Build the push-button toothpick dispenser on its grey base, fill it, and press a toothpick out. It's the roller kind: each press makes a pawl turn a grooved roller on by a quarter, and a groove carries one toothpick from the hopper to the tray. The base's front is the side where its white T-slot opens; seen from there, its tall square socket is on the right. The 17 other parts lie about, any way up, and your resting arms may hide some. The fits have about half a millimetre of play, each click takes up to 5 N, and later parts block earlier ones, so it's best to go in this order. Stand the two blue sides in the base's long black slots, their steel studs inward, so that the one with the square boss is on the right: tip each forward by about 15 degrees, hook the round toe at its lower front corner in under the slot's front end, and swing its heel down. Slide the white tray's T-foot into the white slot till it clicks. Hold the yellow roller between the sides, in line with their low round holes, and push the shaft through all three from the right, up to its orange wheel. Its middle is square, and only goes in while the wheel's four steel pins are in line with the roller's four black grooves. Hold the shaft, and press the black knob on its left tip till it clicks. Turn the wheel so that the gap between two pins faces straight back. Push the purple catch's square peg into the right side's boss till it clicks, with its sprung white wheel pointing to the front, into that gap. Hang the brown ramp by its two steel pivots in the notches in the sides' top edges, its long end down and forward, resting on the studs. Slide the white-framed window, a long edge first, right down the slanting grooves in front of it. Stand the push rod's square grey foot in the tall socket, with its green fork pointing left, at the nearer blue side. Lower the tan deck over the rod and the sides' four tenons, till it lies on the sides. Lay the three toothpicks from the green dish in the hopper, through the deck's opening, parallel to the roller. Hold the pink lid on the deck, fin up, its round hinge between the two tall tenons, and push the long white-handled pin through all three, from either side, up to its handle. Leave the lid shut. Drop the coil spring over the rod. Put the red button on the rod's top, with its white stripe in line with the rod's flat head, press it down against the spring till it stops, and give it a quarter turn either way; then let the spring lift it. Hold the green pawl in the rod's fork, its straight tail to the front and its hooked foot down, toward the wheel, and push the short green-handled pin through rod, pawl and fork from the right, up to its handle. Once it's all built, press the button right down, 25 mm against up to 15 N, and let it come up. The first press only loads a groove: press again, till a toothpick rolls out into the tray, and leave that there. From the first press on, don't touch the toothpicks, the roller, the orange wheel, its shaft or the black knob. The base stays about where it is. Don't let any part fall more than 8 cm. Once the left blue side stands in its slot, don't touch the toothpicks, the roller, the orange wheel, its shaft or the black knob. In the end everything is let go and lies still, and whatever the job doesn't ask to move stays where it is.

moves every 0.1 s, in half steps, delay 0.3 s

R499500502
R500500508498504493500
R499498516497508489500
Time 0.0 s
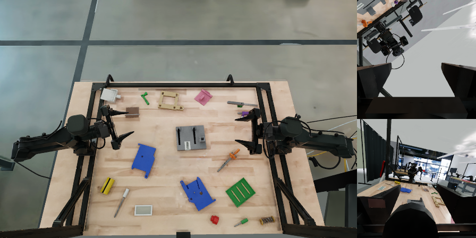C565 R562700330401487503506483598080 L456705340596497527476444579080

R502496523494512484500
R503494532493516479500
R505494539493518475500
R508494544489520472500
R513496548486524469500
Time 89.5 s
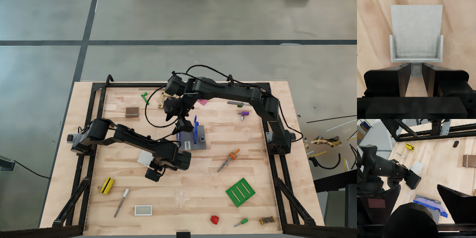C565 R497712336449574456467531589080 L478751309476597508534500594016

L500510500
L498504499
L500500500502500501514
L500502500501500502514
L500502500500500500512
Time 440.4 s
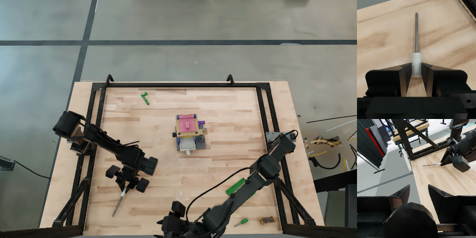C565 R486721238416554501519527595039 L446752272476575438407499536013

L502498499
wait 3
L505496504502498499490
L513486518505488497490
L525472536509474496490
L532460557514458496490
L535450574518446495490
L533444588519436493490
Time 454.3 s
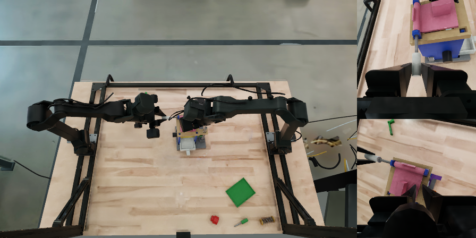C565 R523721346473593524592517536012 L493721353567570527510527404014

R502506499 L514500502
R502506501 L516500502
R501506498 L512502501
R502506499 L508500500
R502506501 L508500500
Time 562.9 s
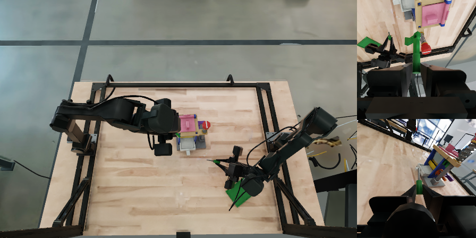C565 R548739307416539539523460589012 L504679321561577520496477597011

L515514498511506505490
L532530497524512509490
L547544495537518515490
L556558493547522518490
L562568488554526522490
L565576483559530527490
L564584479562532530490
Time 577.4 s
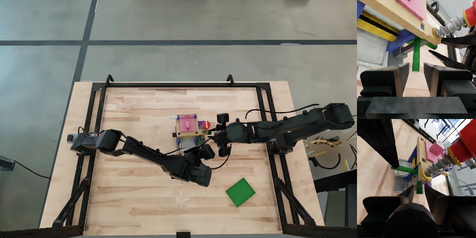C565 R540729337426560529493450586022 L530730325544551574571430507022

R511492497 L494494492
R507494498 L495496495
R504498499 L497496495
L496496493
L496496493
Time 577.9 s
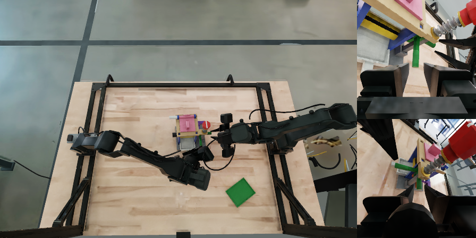C565 R543727336426560529493450586022 L529728322544551574571430507022

L496496493
L496494493
L496494493
L495494495
L496496493
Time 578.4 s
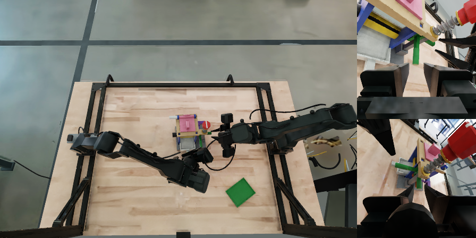C565 R544727336426560529493450586022 L528727320544551574571430507022

L496494493
L496496493
L495496495
L497496495
hold
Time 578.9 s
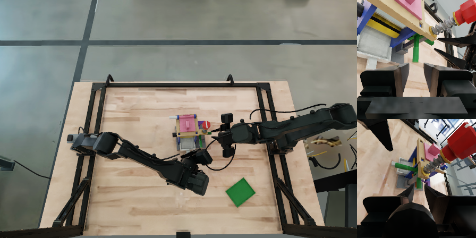C565 R544727336426560529493450586022 L526726318544551574571430507022

hold
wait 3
R504490499 L490496497498502501500
R508480500 L479490492495504505500
R509474498 L476486489493504504500
R509472498 L477486487493506504500
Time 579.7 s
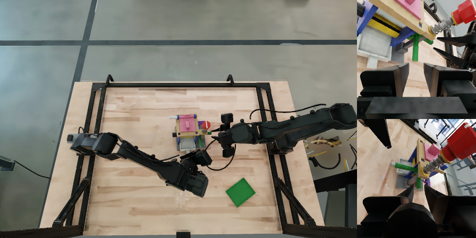C565 R544726336426560529493450586022 L526725318544551574571430507022

R509472496 L476486489493506502500
R509472496500498500500 L476486489493506502500
R509472498 L476486489493506502500
R506478500 L480488490493504502500
R502478499498500501495 L477492493493504504500
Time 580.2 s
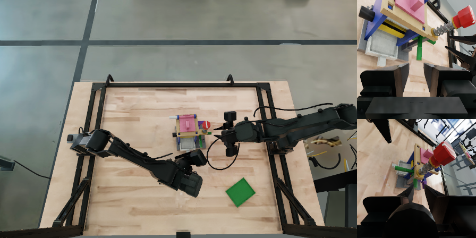C565 R546720335426560529493449586022 L520721315545556569573432508022

R498474499496502501495 L474492495490504505500
R497468503494502500500 L473492494490504505500
R497470503492504500500 L473492494490504505500
R496472501492504500500 L471492494491504504500
R496472501494504500500 L471492494489506503500
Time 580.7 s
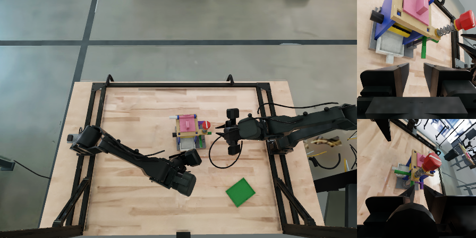C565 R546714335426560529494451587018 L515719313546562563575435510022

R496472501496502501500 L474492495491504504500
R495478503492504500493 L474494495490504505500
R493482502489504501493 L472496496488504505500
R491482502489504501500 L470498496488504505500
R491482502489504501500 L468498495488504505500
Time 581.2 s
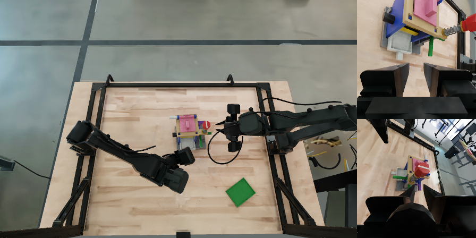C565 R546707336426561528497455589017 L508717312546569557577438512022

R491482502489506501500 L468496495488504505500
R491484502489506501500 L470496498488504505500
R494486500492502500500 L478498498493504504500
R494490500492502500500 L480506498493502504500
R492490500490504499500 L477510500490502505500
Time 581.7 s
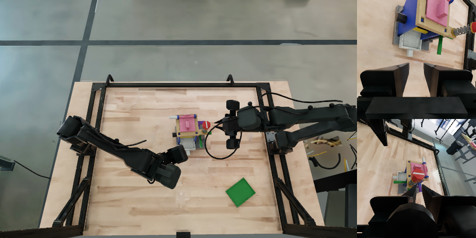C565 R543702336427563526502464593011 L500715311544576548581443516022

R489488501487506501500 L473512501488502505500
R491488502487504501500 L475510499488502505500
R492490500489504501500 L479510502489500503500
R492488500491504502500 L481508501491500504500
R494494498494502500500 L485508500493502502500
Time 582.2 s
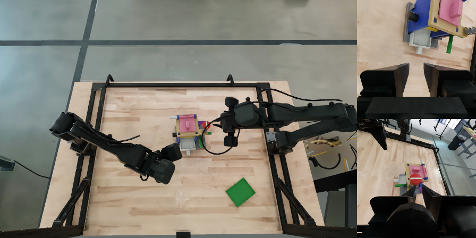C565 R542699337428565524505471596011 L495717310542581541583447519022

R491492502490504499500 L494504500
R489492501487506501500
R487492501485506500500
R489494501487506501500
R489494501487504501500
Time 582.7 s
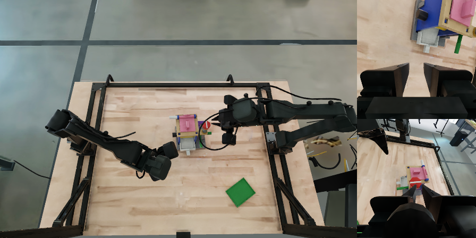C565 R539697337429567521509480598011 L491719311540585535584451522022

R492496500492502500500
R494500500494502500500
R494506498494502500500
R494510500494504500500
R494512500494504500500
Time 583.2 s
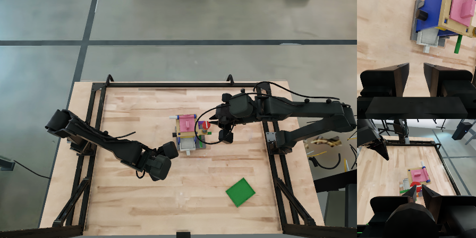C565 R537695337429568517513489599011 L491719311540585535584451522022

R492510500494502500500
R494508500494502500500
R494508498492502500500
R494508498492502500500
R492510500494502500500
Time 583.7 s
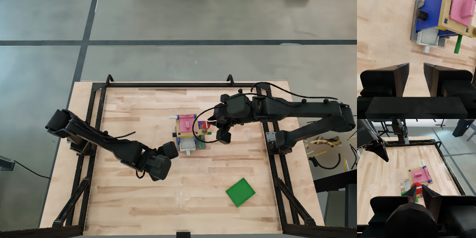C565 R535697337429569516516494598011 L491719311540585535584451522022

R494506500
R498504501
hold
hold
hold
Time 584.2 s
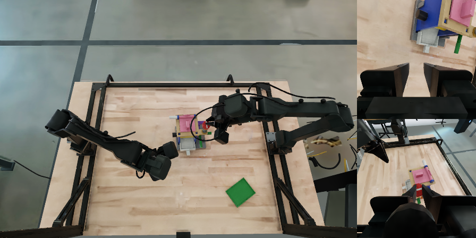C565 R534699337429569514518499598011 L491719311540585535584451522022

R501510498
R499516498
R499512498
R499510498
R500514500
R500512500
R500512500
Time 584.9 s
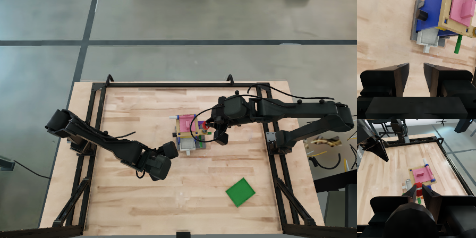C565 R534701337429569513518499598011 L491719311540585535584451522022

R500514500
R500514500
R500510500
R502514501
R502518501
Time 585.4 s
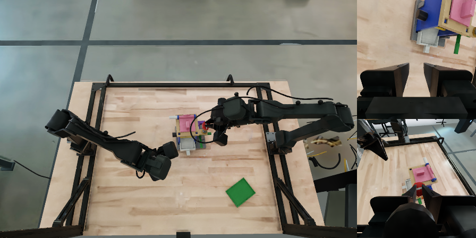C565 R534703337428569513518499598011 L491719311540585535584451522022

R502520499
R502520499
R502520501
R500516500
R500514500
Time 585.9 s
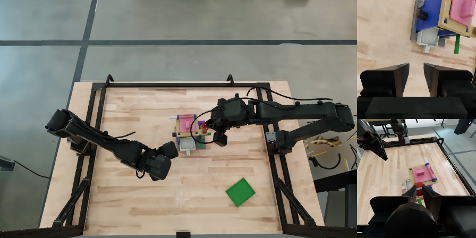C565 R533704337428568513518499598011 L491719311540585535584451522022

R502514501
R500510500
R500506500
R501504498
R502504501
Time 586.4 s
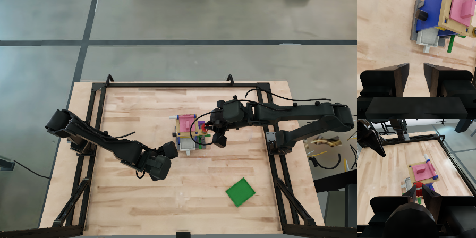C565 R534708337429569513518499598011 L491719311540585535584451522022

hold
R502504501
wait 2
R500494500
R500484500
R500478500
R500474500
R500472500
R500472500
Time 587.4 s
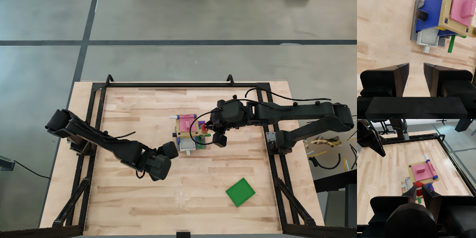C565 R534707337429570513518499598011 L491719311540585535584451522022

R500472500
R500472500
R498478499
R498488499
R498492499
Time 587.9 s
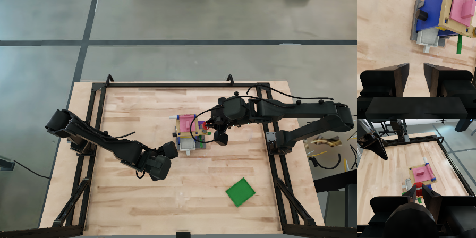C565 R534702337430570513518499598011 L491719311540585535584451522022

R498494499
R498494501
R499494502
R500492500
hold
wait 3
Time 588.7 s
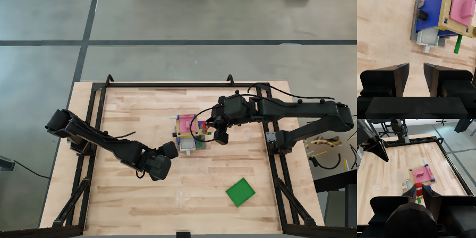C565 R534700337429570513518499598011 L491719311540585535584451522022

R500508500
R500514500
R500516500
R500514500
R499514502
R500514500
R500514500
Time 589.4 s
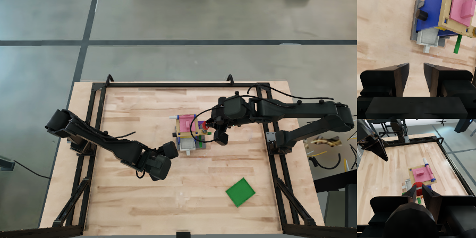C565 R534702337429569514518499598011 L491719311540585535584451522022

R500514500
R500514500
R502518499
R502520499
R502522501
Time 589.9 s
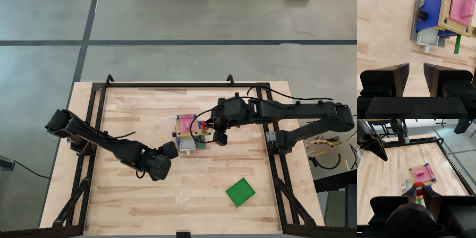C565 R533703337428568514518499598011 L491719311540585535584451522022

R502520501
R502522501
R504522499
R502518501
R500512500
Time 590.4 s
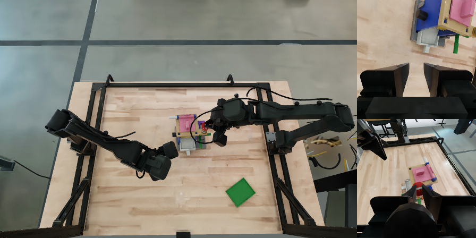C565 R534705337428568514518499598011 L491719311540585535584451522022

R500508500
R502504501
R502506501
R502506501
R501506498
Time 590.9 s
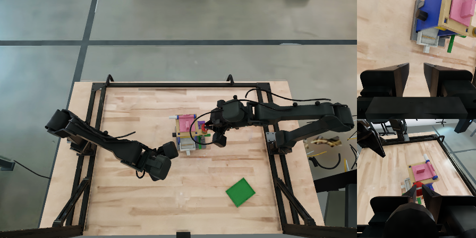C565 R534708337428569514518499598011 L491719311540585535584451522022

hold
hold
hold
hold
R502492501
